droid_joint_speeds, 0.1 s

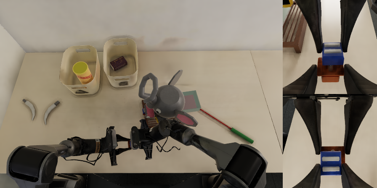R joints 51 96 -52 50 36 -88, 162 40 103, -10 56 -82, 99 14 -2, 25. L joints -14 93 -13 78 -55 -14, 158 80 89, 13 -84 -52, -99 -15 -1, 33. Camera 21 8 915, 42 1 -91, 0 -100 -1

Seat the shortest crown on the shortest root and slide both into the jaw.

[0.01, 0.00, -0.01, 0.00, -0.01, 0.01, 0.81, 0.00, 0.00, 0.00, 0.00, 0.00, 0.00, 0.73]
